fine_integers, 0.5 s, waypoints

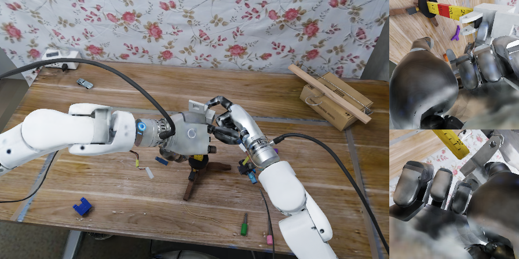R 523 -21 300, 30 95 0, -95 30 5, 26, tips 31 -141 244, 30 -178 245, 29 -143 144, 51 -138 138, 63 -148 117. L 432 -10 266, 44 1 -90, 36 -92 17, 32, tips -44 149 230, -42 190 229, -14 157 133, 6 159 130, 23 168 117. Camera 36 -36 891, 60 4 -80, 6 -100 0
52260,-2129,30038,-9550,13636,10209,2554,3141,-14114,24412,3025,-17804,24453,2861,-14282,14443,5080,-13850,13772,6313,-14825,11702,43222,-958,26586,29216,6018,6818,3188,-4393,14872,22971,-4239,18987,22922,-1407,15720,13291,569,15939,12990,2345,16841,11707

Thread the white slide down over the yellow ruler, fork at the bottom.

52188,-2295,29184,-9549,13629,10206,0,3141,-14111,24413,3026,-17800,24451,2861,-14282,14443,5080,-13850,13772,6313,-14826,11702,43219,-953,26595,29225,6037,6825,3360,-4379,14911,22960,-4212,18910,22903,-1411,15727,13283,572,15933,12997,2345,16842,11706
